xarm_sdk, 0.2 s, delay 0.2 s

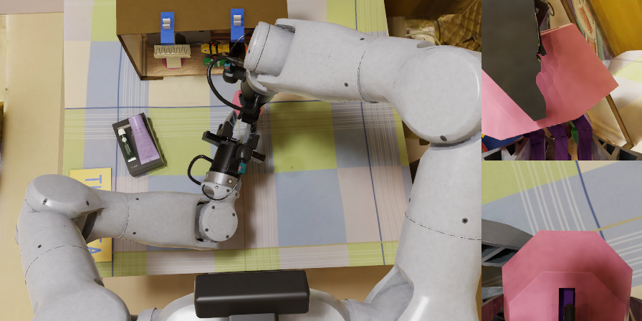R 427 -25 162, 5 15 -99, 94 -33 0, 65. L 422 -12 117, 95 -31 -4, -29 -85 -44, 30. Camera 91 11 1116, 22 -1 -98, -5 -100 0
right.set_servo_cartesian([426.5, -24.7, 161.5, 179.9, -9.3, 70.9])
right.set_gripper_position(666)
left.set_servo_cartesian([421.6, -12.3, 116.8, -95.9, -64.0, -102.6])
left.set_gripper_position(309)

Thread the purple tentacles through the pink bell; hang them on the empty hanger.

right.set_servo_cartesian([426.6, -25.3, 161.0, 179.8, -9.2, 70.9])
right.set_gripper_position(845)
left.set_servo_cartesian([421.7, -12.3, 116.9, -95.9, -64.1, -102.6])
left.set_gripper_position(0)
